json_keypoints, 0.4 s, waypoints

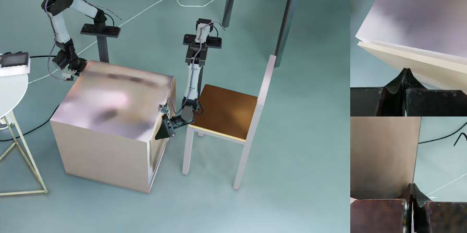R 137 -357 419, -19 19 -96, -29 -95 -13, 0. L 557 122 410, 37 -89 -27, -88 -25 -40, 0. Camera 1708 303 1802, -68 -6 -73, -12 99 4
{"right": {"points": [160.4, -379.6, 534.5, 140.1, -347.2, 420.3, 134.2, -366.2, 417.7]}, "left": {"points": [512.6, 228.3, 441.9, 548.2, 119.1, 405.7, 565.8, 124.0, 413.7]}}

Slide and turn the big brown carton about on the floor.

{"right": {"points": [168.8, -399.6, 583.3, 147.6, -362.5, 470.8, 141.3, -381.2, 467.6]}, "left": {"points": [488.0, 256.0, 483.8, 523.0, 148.6, 442.1, 541.3, 154.1, 448.1]}}
